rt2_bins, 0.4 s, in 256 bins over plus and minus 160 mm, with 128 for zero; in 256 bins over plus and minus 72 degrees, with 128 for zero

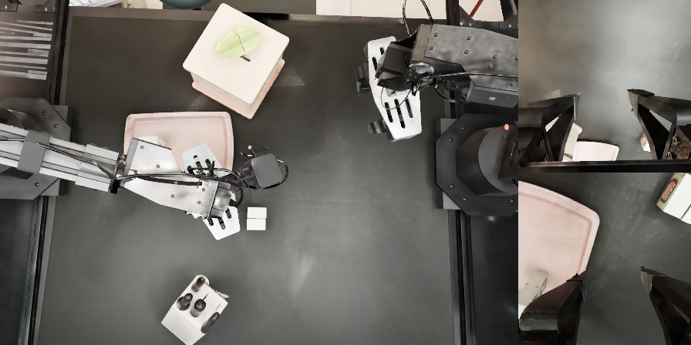R 77 -72 87, -10 -6 -99, 91 41 -12, 51. L -71 196 153, 0 0 -100, 97 26 0, 52. Camera 130 13 766, -14 0 -99, -3 100 1

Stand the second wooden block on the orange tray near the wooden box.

0 156 166 117 139 128 200 0 128 128 128 128 128 128 0
